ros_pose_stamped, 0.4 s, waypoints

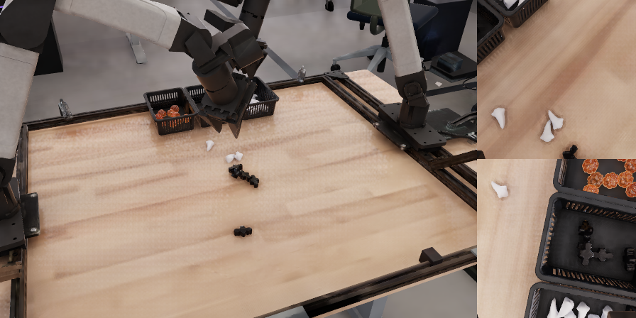R 241 -128 133, -1 33 -94, 98 18 5, 27. L 25 6 108, 40 -42 -81, -75 -66 -3, 39. Camera -727 264 595, 77 -29 -57, -35 -94 0
right_pose: {position: {x: 0.2410, y: -0.1281, z: 0.1329}, orientation: {x: -0.627, y: -0.761, z: -0.124, w: 0.112}}
right_gripper: {position: 0.0275}
left_pose: {position: {x: 0.0253, y: 0.0059, z: 0.1081}, orientation: {x: 0.866, y: -0.396, z: 0.284, w: 0.113}}
left_gripper: {position: 0.0393}

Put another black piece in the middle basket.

right_pose: {position: {x: 0.1704, y: -0.0274, z: 0.1140}, orientation: {x: -0.428, y: -0.881, z: -0.092, w: 0.178}}
right_gripper: {position: 0.0413}
left_pose: {position: {x: -0.0748, y: -0.0189, z: 0.0882}, orientation: {x: 0.949, y: -0.148, z: 0.276, w: 0.048}}
left_gripper: {position: 0.0419}
